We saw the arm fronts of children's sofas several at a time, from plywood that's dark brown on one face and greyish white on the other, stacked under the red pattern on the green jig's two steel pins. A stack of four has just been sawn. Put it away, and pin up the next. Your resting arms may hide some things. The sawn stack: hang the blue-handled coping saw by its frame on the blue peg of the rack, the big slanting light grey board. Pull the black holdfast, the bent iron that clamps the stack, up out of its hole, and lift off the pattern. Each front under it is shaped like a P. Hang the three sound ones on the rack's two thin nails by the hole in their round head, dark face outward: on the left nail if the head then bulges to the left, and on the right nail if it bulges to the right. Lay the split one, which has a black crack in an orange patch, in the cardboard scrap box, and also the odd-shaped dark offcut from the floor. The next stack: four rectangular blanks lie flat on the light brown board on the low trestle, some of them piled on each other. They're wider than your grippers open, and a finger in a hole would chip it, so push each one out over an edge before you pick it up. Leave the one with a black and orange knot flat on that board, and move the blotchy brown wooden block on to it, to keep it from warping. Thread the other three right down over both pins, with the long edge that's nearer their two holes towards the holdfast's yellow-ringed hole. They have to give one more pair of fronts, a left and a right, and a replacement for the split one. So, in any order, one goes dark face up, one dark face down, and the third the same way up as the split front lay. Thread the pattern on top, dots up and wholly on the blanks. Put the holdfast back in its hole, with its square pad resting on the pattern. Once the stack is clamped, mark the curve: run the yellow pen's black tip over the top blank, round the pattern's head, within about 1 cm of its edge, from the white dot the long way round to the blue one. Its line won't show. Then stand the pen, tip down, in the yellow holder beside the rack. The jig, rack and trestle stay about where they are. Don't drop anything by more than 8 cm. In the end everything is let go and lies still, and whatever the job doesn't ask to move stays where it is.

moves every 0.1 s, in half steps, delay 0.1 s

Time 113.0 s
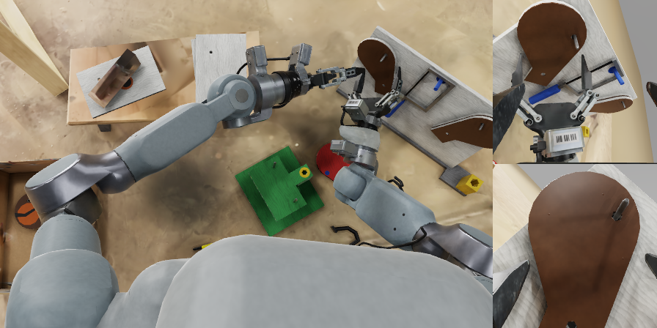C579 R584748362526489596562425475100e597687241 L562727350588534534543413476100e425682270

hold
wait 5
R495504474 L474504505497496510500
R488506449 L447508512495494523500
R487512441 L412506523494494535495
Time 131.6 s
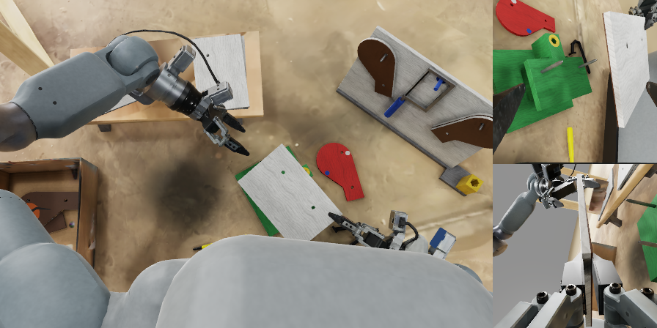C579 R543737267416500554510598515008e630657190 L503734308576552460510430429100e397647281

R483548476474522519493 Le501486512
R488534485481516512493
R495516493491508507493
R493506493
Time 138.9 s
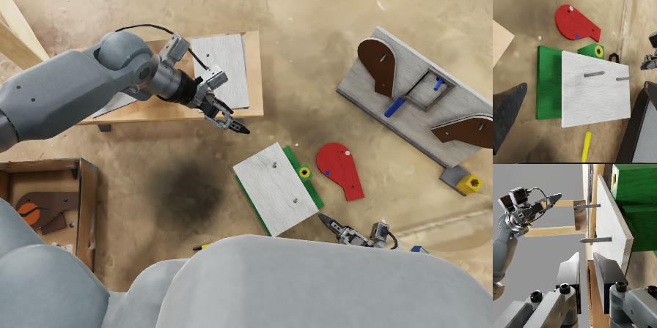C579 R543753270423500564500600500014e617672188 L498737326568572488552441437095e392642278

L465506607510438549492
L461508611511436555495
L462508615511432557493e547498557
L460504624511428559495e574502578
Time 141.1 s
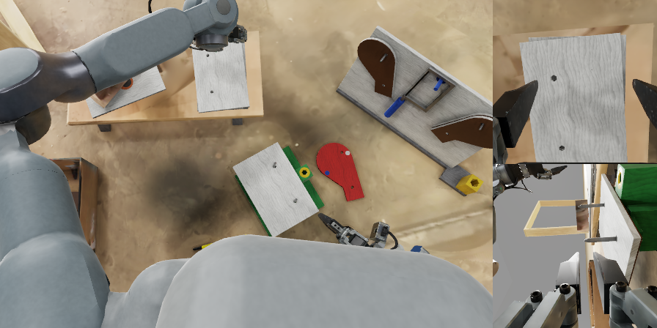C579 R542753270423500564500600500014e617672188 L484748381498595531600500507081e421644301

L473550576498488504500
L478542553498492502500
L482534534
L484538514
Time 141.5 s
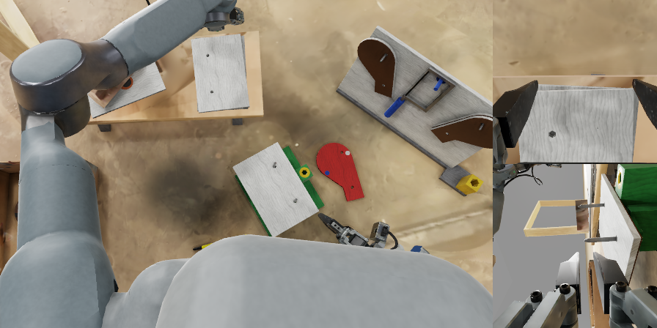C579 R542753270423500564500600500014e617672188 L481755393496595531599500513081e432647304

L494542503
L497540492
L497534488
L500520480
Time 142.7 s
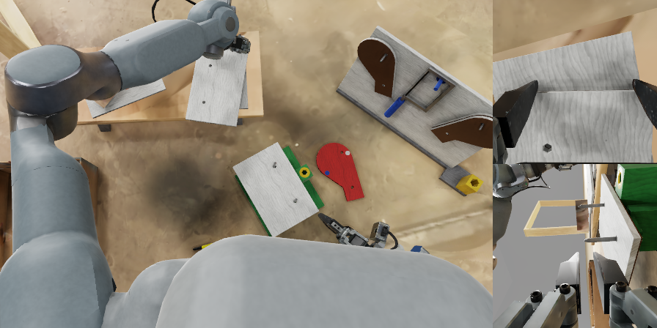C579 R542753270423500564500600500014e617672188 L490764378507595531597501476081e426645303

L517490472498524500500e491466511
L511470495500512500500e496458517
L505454511
L498444500511508505495
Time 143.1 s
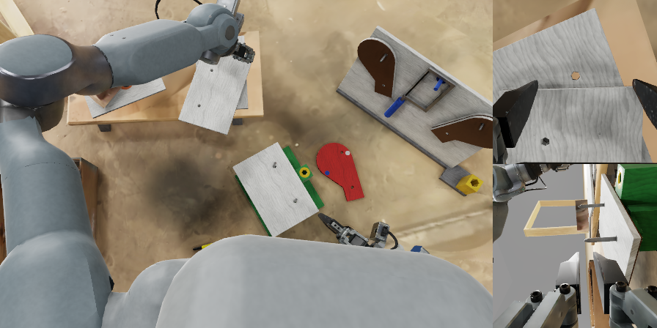C579 R542753270423500564500600500014e617672188 L491757377508595532595502469081e422638304

L493442479517516510495
L495460444530528517489e448464486
L497472428543538519491e449476480
L492484398547548525485
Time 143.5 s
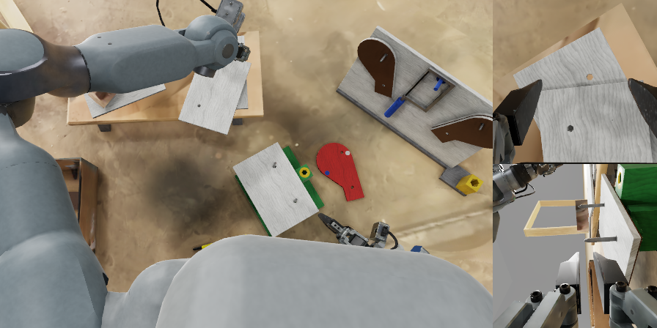C579 R542753270423500564500600500014e617672188 L488748372505586552587521457070e416634302

L489480393552550528489
L490488386552550528484
L488498385550548528489e474538469
L479510390550548528487e480554466
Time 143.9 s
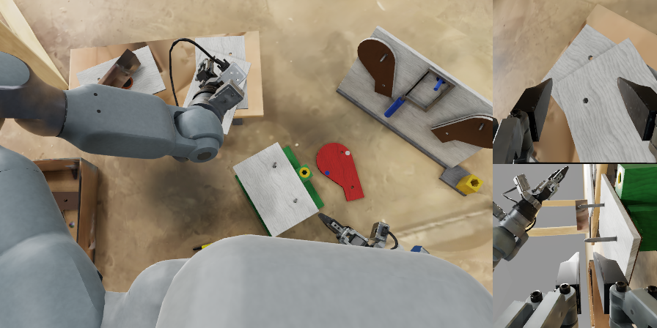C579 R542753270423500564500600500014e617672188 L485741356513557581560560448052e409637297

L477518392552546528492
L469530397552544530491
L472540401554546532495
L471542409554546532493e491584441
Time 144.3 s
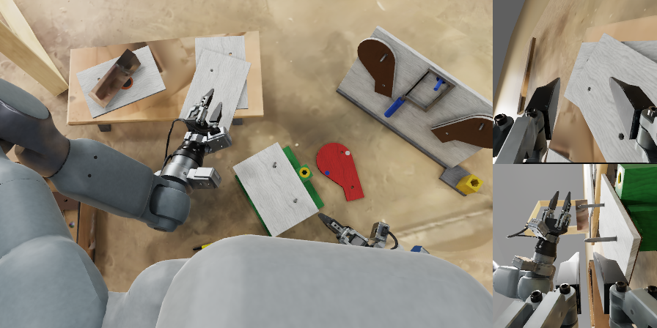C579 R542753270423500564500600500014e617672188 L482743336535525590530589464041e408649290

L471544413554544532495e481580426
L460538432546532527495
L473532443539528523500
L482520464528520517500e474534439
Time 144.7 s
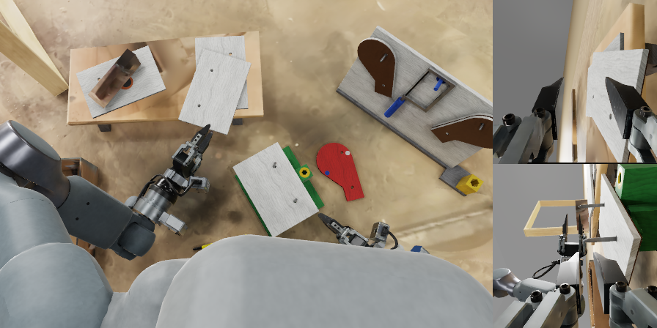C579 R542753270423500564500600500014e617672188 L479749320560501580504600495035e406662278

L479518476518510512500
L489508491509504505500
L498504496e495506489
Le495502491
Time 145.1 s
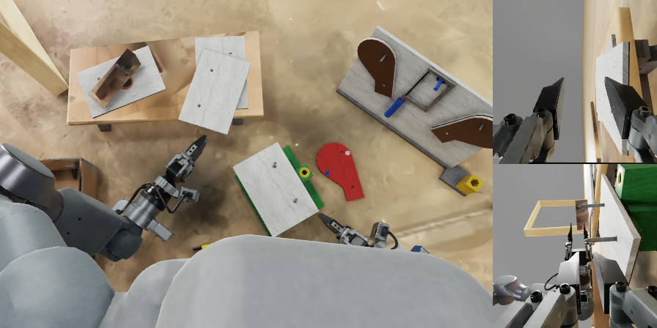C579 R542753270423500564500600500014e617672188 L477750318562499578501600501035e404665273

L496502498
L498502496
L498502496
hold
hold
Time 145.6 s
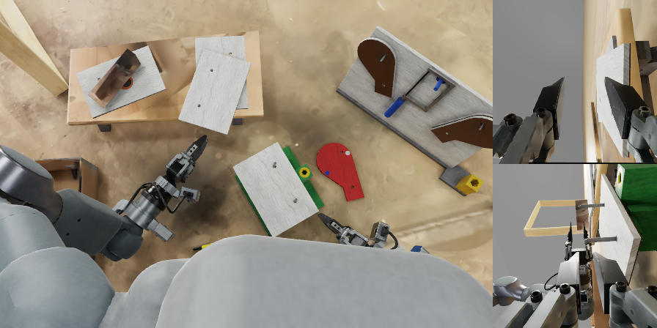C579 R542753270423500564500600500014e617672188 L477750318562499578501600501035e404665272

hold
hold
L505520507
L510540517
L515550522502498500500e524544469
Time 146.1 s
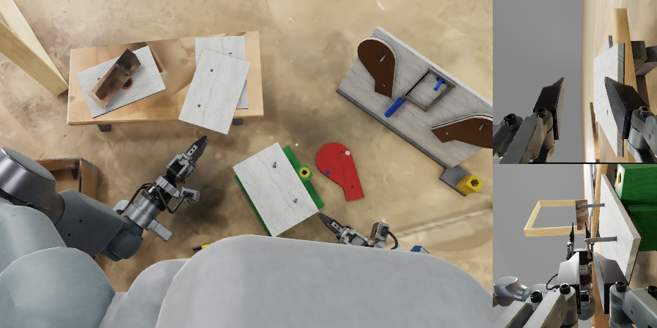C579 R542753270423500564500600500014e617672188 L478754319562499578501600500035e405668271

L513552527502496502500e521546459
L509538527
L516518528
L518506530
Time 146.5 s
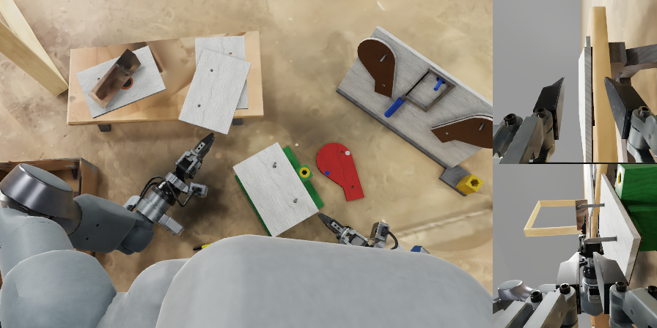C579 R542753270423500564500600500014e617672188 L481762324561499579500600501035e410675266

L522500530e500508486
L522496532e496508482
L512498531
L506500517
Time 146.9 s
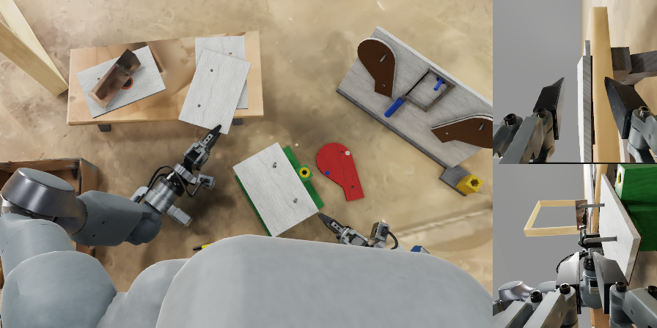C579 R542753270423500564500600500014e617672188 L485762329561499579500600501035e410676266

L507498507
L502498504500500498464
L502498504500500498464
L502498504500498500476
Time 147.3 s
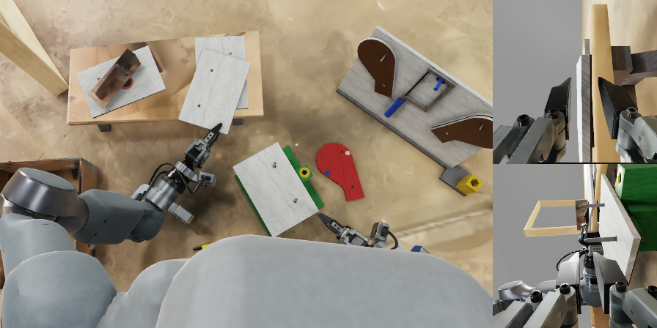C579 R542753270423500564500600500014e617672188 L485762330561499579501600501008e411676266

L500498502500498500492
L500498500500500500492
L500500500500500500492
hold
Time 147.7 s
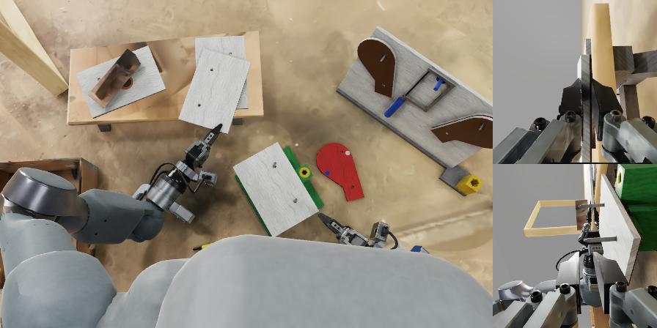C579 R542753270423500564500600500014e619670188 L485762330560499580501600501008e410674266

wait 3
R496484519499502492500 L500476500
R492470537498504484500 L500450500
R487438562501508474504 L513444505506500515492
R481422579502510466500 L529452509508502529492e457454509
R473400590502510466507 L544458513511502543492e466454518
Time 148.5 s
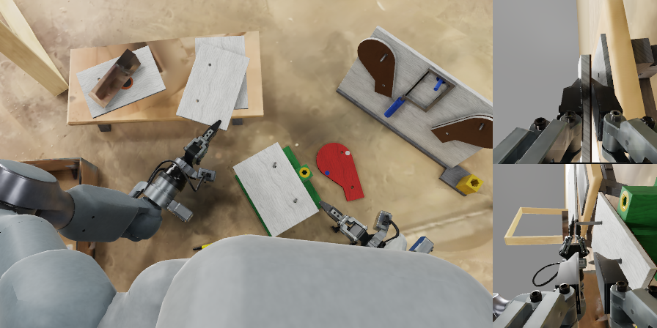C579 R542746281429518568522598497016e625662186 L487755331561505579487599503008e403669267

R471396594502510464505 L543462521515498555492
R469394592504510463506 L555460520515500557492
R469396594503510461500e511490511 L551460520515498557492
R471396594501512462507e496518519 L536466530519494570492e476546368
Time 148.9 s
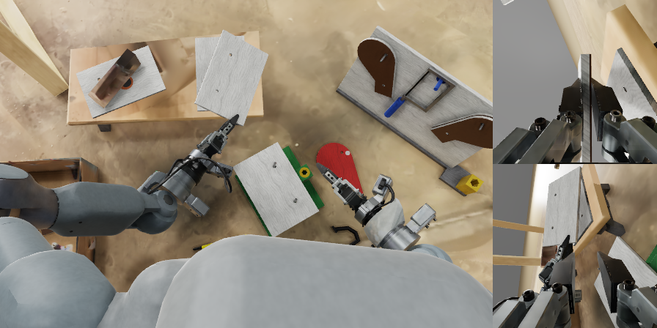C579 R539731300444540572551586492023e631655189 L498751332559520578455588511008e397665263

R474392600504512463505 L530456545526492583492e499534428
R472394598504510463507 L529444555531490591492e519530478
R469398596503510461500 L537436554533490593492e541536507
R470404588504510465506 L544428551535492592492e559544525
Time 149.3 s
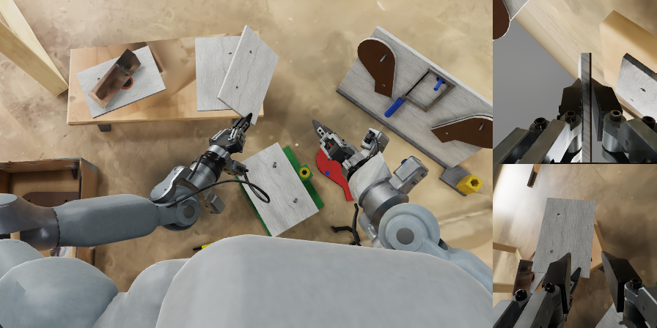C579 R536714320467555576574566485031e626666199 L505750335548536580422560519008e399671255

R471412580502508469500 L549424553535492592492e577548541
R479436559502504480500 L553420552535494586492e593550553
R481452545505502487500 L557426541530496579492e603546556
R492482519501502492500e469524530 L561450525520500562492
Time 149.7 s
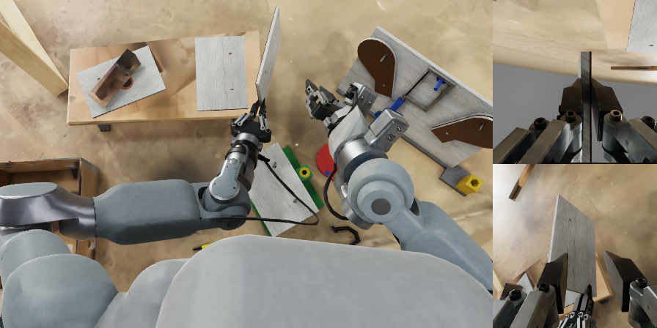C579 R533701332480559578584552482034e616680215 L514738343521541589403501522008e414679262

R493494507e483514506 L549474520515500561492
L543476523515500557492
L543476521514502553492e585530502
L528484517511500539492e560530481
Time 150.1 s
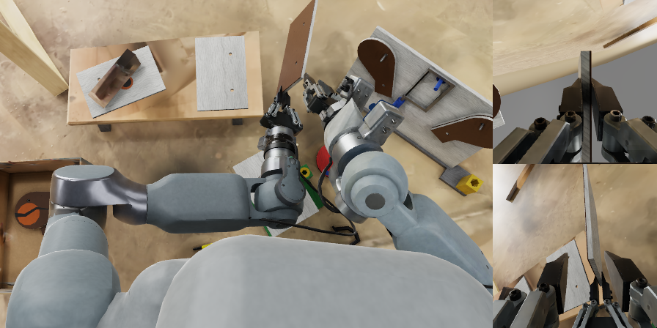C579 R532700333481559578584551482034e613682218 L524733347505536593412458521008e432685268

L513496507505498524492
L502498504503498512492
L502496504e507506491
L502496502e501504492
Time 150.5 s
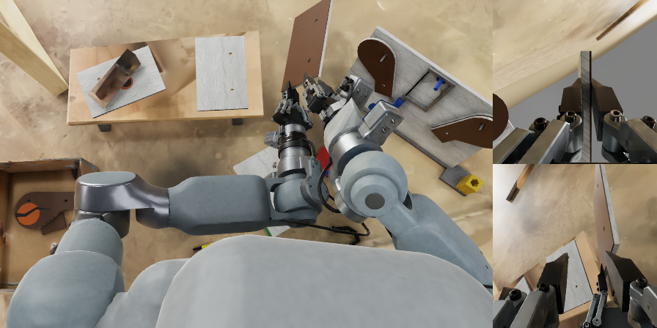C579 R532700333481559578584551482034e613682218 L525732348500534594417448519008e438688266

hold
hold
hold
R511514505
R523530509
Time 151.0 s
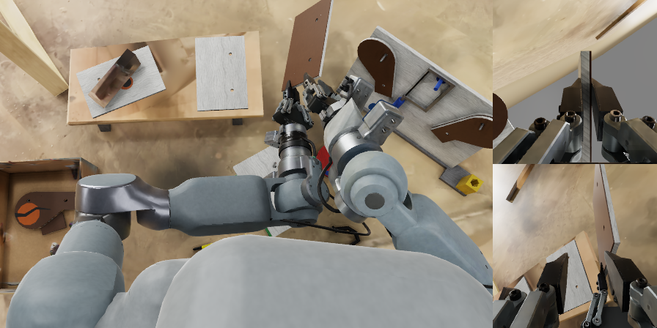C579 R532701333480559578584552482034e613681217 L526732347500534594417448519008e439688266

R532542514
R532546516
R521538520
R511528521
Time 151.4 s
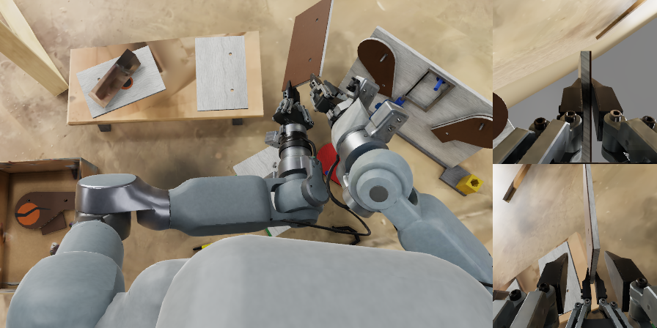C579 R538710337481560578584551482034e615680216 L526732347500534594417448519008e439688266

R499518524
R493518525
R491518525
R491518523
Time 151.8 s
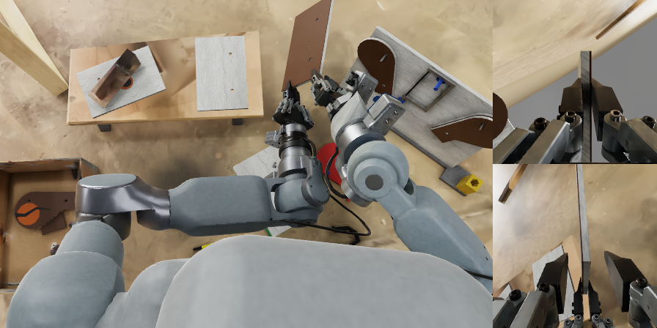C579 R538713342481559578584551481034e614681217 L526732347500534594417448519008e439688266

R493510513
R496504502
R496500500500500502465
R496500500500500502465
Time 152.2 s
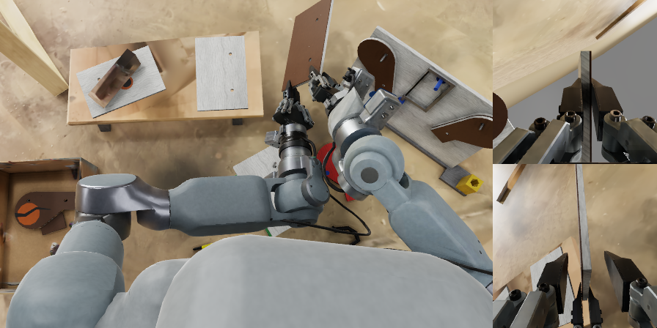C579 R537714343481560578584551481023e613682219 L526732347500534594417448519008e439688266

R498498500500500502477
R500500500500500500493
R500500500500500500493
R500500500500500500493
R500500498
R500500498
R500500500
hold
L500502500500500500522
L500502500500500500522
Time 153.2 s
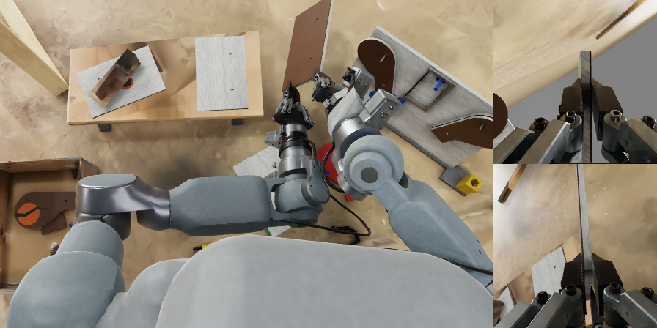C579 R537714343481559578584551481008e613682219 L526732347500534594417448519010e439688266

L500502500500500500518
L500502500500500500505
hold
hold
